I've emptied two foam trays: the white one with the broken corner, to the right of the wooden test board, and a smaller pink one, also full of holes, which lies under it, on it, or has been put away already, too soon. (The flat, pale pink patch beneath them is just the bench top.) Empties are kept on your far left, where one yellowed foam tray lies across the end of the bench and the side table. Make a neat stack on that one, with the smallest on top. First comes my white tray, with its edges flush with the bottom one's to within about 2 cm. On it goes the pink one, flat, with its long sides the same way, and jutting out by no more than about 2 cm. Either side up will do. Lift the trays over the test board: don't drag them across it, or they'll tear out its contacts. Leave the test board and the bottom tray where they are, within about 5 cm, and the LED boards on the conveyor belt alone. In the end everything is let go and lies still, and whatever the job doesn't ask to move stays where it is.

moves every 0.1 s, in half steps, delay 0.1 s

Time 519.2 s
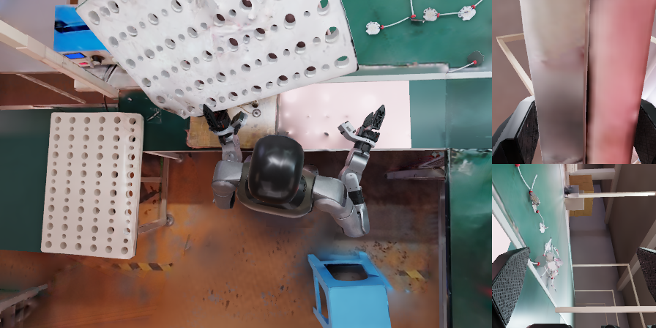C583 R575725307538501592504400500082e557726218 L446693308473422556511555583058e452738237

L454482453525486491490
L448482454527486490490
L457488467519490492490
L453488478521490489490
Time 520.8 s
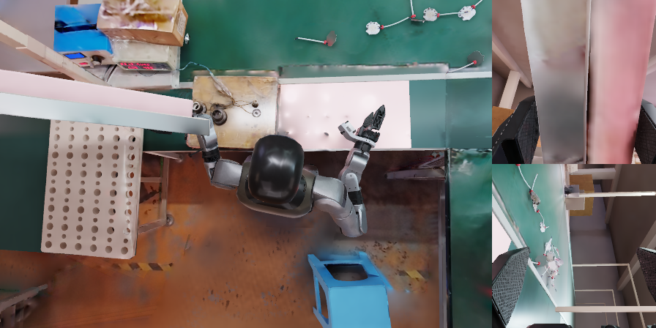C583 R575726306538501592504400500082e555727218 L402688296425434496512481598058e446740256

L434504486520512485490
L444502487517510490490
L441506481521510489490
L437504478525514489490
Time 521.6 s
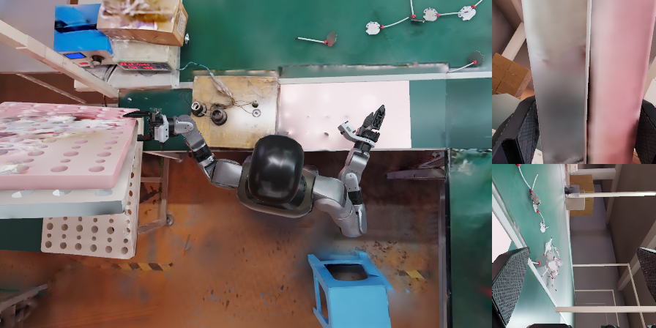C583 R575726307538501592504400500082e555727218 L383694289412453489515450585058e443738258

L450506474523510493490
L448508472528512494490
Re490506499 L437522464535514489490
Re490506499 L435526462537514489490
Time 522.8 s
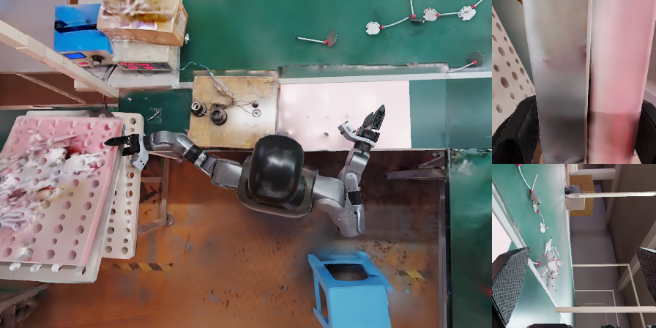C583 R575726307538501592504400500082e554728218 L360717277401491486504406533058e443738262

L482528488520504501490
L485524492519504504490
L487520494517502504490
L489520495515502504490
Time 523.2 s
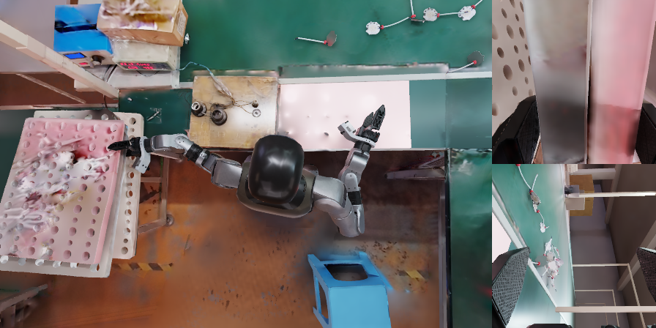C583 R575726307538501592504400500082e554728218 L358726276401499488498402518058e444738264

L489516495513502506490
L492514497511502507490
L492500497505500509490
Re490506499 L494496497503500510490
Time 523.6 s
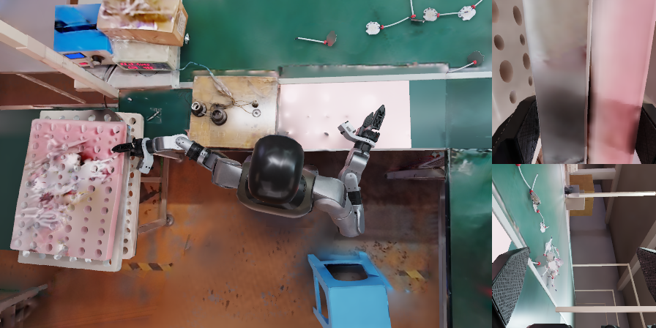C583 R575726307538501592504400500082e554728218 L357734276401505489494400507058e445738266

Re490506499 L494490497501500510490
L494490497501500510490
L492488499501500510490
L492484497497500510490
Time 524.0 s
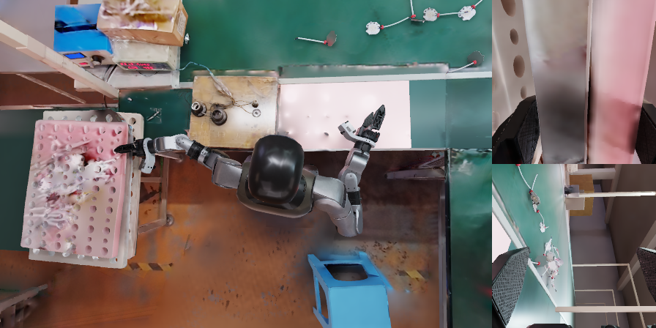C583 R575726307538501592504400500082e553729218 L357736276401507488493400503058e446738267

L492482497497500510490
L492480497498502512490
L492484497500502512490
L492484497500500512490
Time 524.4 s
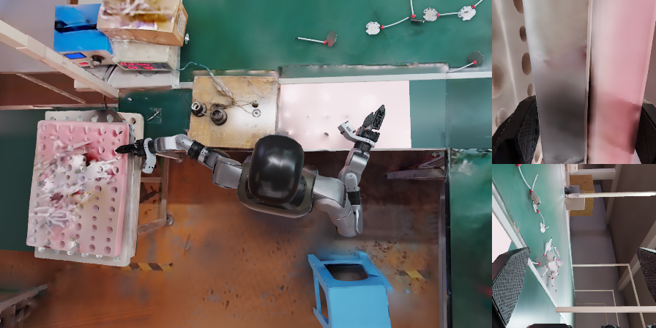C583 R575726307538501592504400500082e553729218 L357738276401508489492400500058e446738267

L494480497498500512490
L493476495496500513490
L491470495494500513490
L491470495494500513490
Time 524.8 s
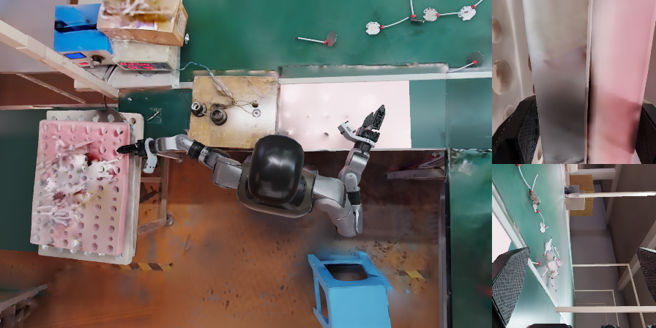C583 R575726307538501592504400500082e553729218 L357740277401509489491400499058e446738267

L491470495494500513490
L494474497493500511490
L496482499495500509490
L498488498
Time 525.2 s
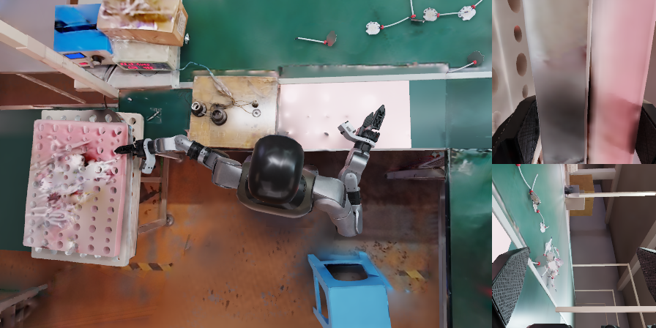C583 R575726307538501592504400500082e553729218 L357737276401504489496400500058e445738267

L498492498
L500496500
hold
hold
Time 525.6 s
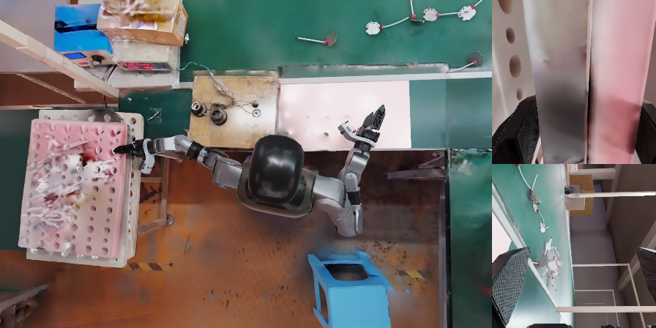C583 R575726307538501592504400500082e553729218 L356736276401502489497400502058e445738267

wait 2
L498508500
L496514501
L492524503501500496490
L490530503
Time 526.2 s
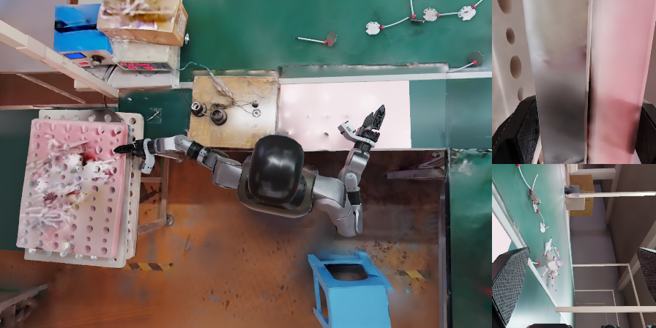C583 R575726307538501592504400500082e553729218 L356737276401502489498400503058e445738267

L492524503
L494524501
L496520501
L494520501504502498490
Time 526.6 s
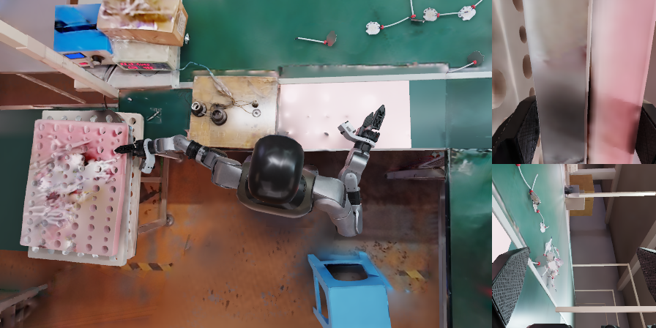C583 R575726307538501592504400500082e553729218 L355741276401503489497400503058e444737268

L496518502
L496516502
L496514501
L494516499
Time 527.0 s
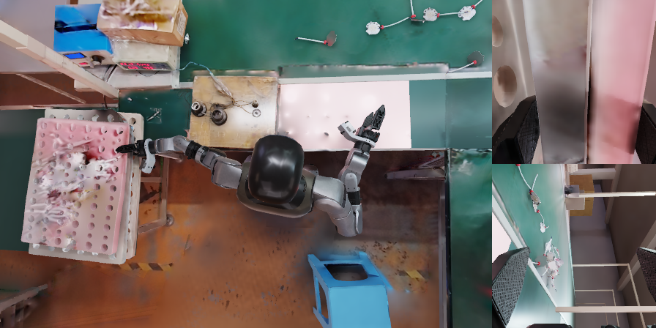C583 R575726307538501592504400500082e553729218 L354743277400503491496400503058e443737268

L496512501
L498510500
L500504500
hold
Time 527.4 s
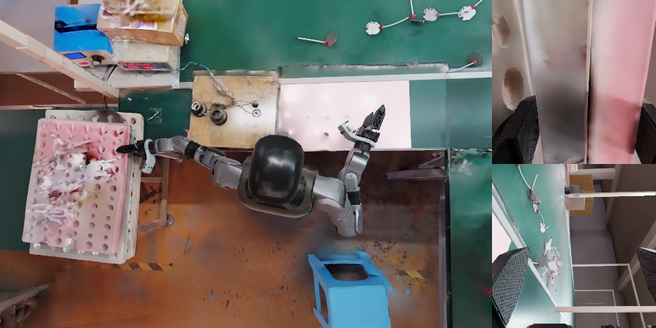C583 R575726307538501592504400500082e553729218 L354744277400503491496400503058e442736268

L498502500505498489514
L494500499505498479509
L490498499506500469523
L490508499505500461516
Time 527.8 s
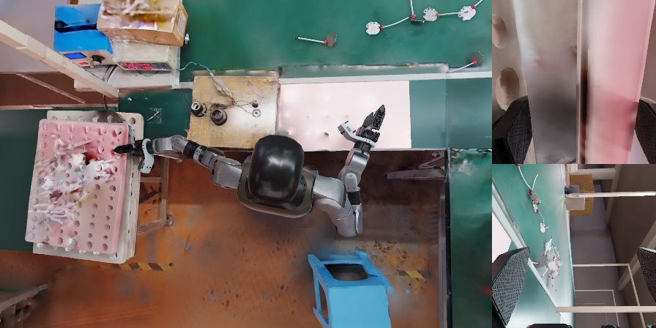C583 R575726307538501592504400500082e553729218 L352743277401512490488401501072e441736268

L494508503505500459509
L499512504505500457500
L509514509505502459500
L520518514503502459500
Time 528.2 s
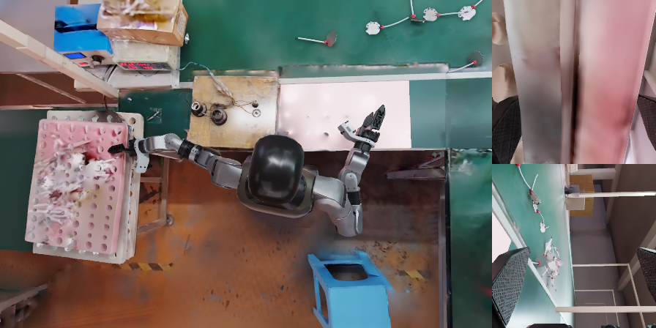C583 R575726307538501592504400500082e553729218 L351743277406534490466406497081e439734269

L533518522502502467500
L542514527503500473500
L554508527502500482500
L562504524502500486500
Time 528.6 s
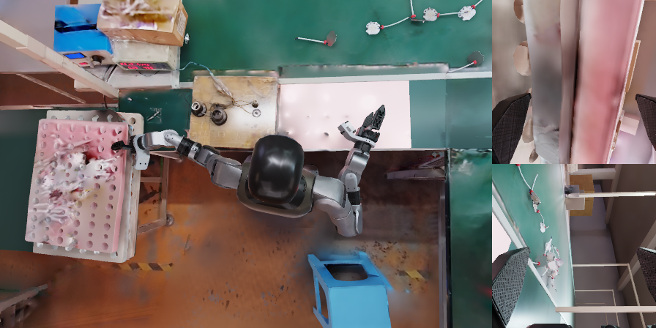C583 R575726307538501592504400500082e553729218 L357745281413548491452412497081e440734270

L561498518501500492500
L554494513501500494500
L545494508
L535498508
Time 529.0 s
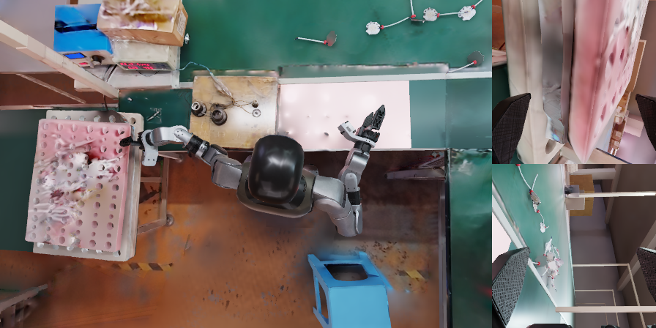C583 R575726307538501592504400500082e553729218 L366741283413548491452412497081e445736271

L541496505501500494500
L549492504501500492500
L539496503501502494500
L521502503501502494500
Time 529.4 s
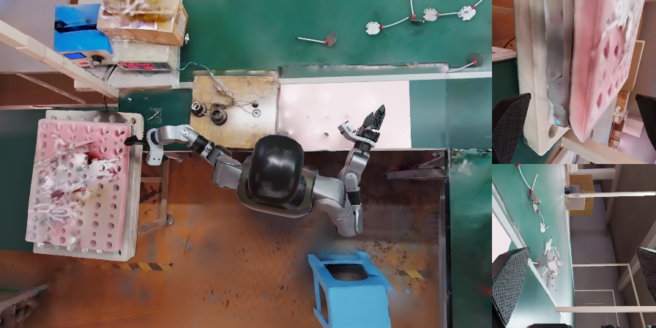C583 R575726307538501592504400500082e553729218 L372738283413548490452412496081e448738270

L511514505501502492500
L509516505499500492500
L506516503499500492500
L507516505501500492500
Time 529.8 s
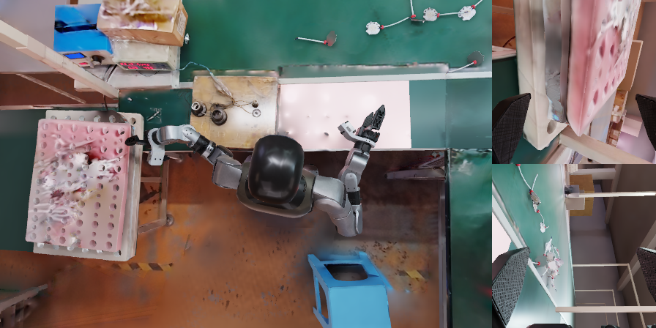C583 R575726307538501592504400500082e553729218 L372738283413548490452412497081e448738270

L506514503501502494500
L504510503
L502506502
L500504502
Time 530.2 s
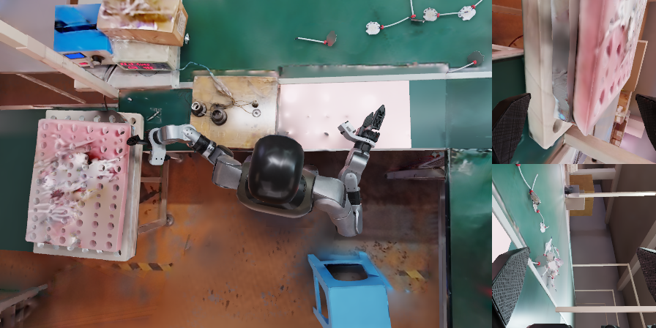C583 R575726307538501592504400500082e553729218 L373739283414550491450413497081e449738270

hold
hold
hold
hold
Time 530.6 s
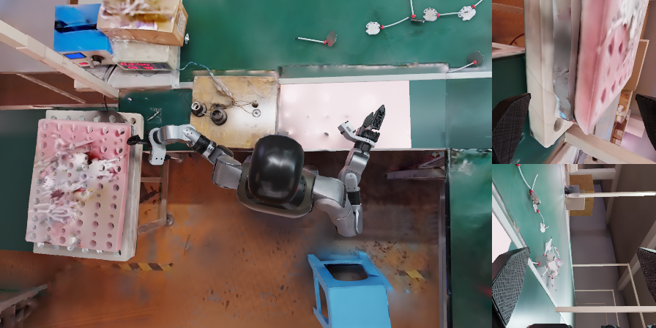C583 R575726307538501592504400500082e553729218 L373739284414550492450414496081e449738270

hold
hold
hold
hold
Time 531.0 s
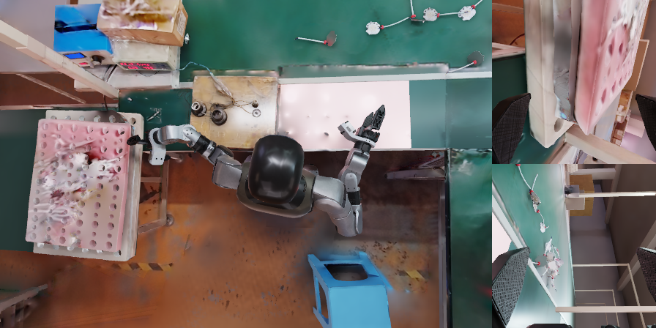C583 R575726307538501592504400500082e553729218 L373739283414550491450414496081e449738270

hold
hold
hold
hold
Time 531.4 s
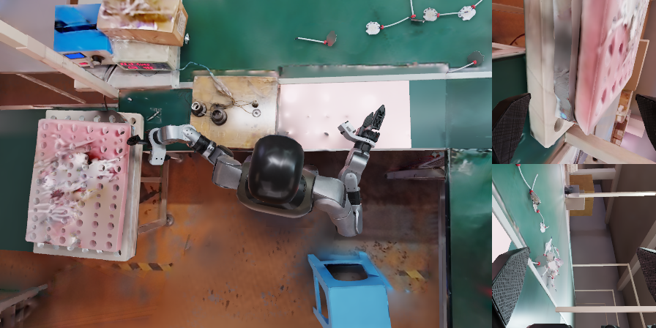C583 R575726307538501592504400500082e553729218 L373739283414550491450414496081e449738270

hold
hold
hold
hold
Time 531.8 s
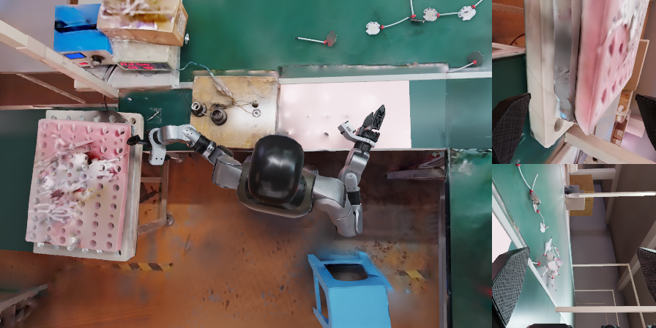C583 R575726307538501592504400500082e553729218 L373739283414550491450414496081e449738270

done
